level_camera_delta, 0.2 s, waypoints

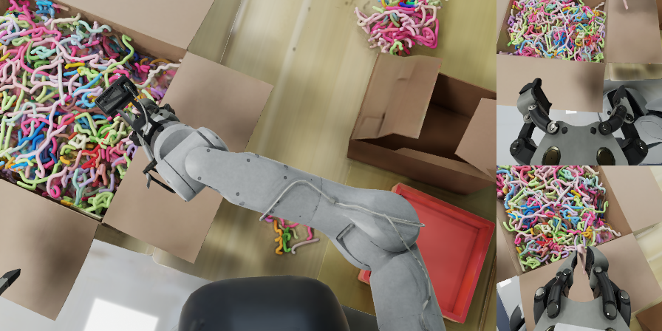R -204 971 319, -50 67 55, 71 -3 70, 15. L -452 929 51, 27 60 75, 94 -2 -33, 121. Camera 1259, 0 98 22, 100 0 0

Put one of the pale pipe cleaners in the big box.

R379518487513489520485
